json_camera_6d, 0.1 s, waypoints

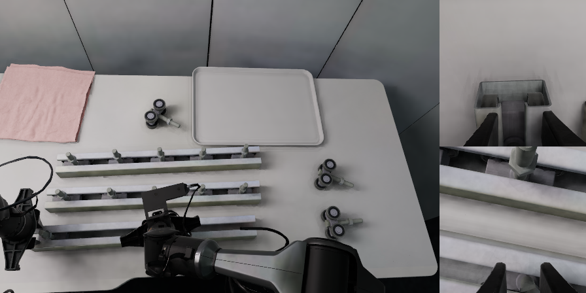R -134 176 754, -18 3 98, 96 -21 19, 22. L -418 197 742, -9 42 90, -6 -91 41, 29. Camera 843, 9 -42 -90
{"right": {"position": [-0.134, 0.176, 0.754], "rotation": [-0.216, -0.976, -0.012, 0.959, -0.214, 0.186], "gripper": 0.022}, "left": {"position": [-0.418, 0.197, 0.742], "rotation": [-0.994, 0.019, -0.104, -0.061, -0.908, 0.414], "gripper": 0.029}}

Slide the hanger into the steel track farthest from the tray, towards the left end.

{"right": {"position": [-0.174, 0.182, 0.754], "rotation": [-0.249, -0.967, -0.053, 0.949, -0.254, 0.184], "gripper": 0.022}, "left": {"position": [-0.417, 0.203, 0.746], "rotation": [-0.995, 0.027, -0.093, -0.065, -0.899, 0.433], "gripper": 0.030}}
